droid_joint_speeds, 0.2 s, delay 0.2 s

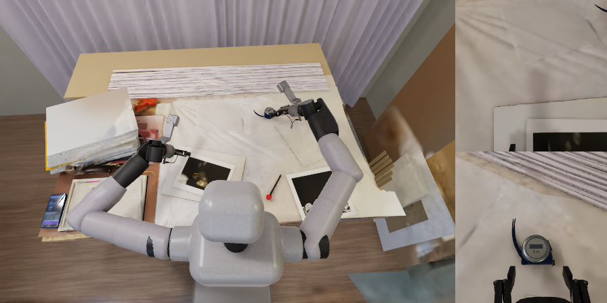R joints 90 37 -94 -50 74 41 24, 698 -224 85, 57 35 -74, 52 -85 0, 66. L joints -64 73 61 -116 -129 55 45, 448 241 78, 45 -24 -86, -28 -95 12, 47. Camera -149 19 1083, 52 1 -86, 1 -100 -1

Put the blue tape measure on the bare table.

[-0.11, -0.43, -0.07, 0.67, -0.08, -0.18, 0.23, 0.00, 0.00, 0.00, 0.00, 0.00, 0.00, 0.00, 0.00, 0.33]
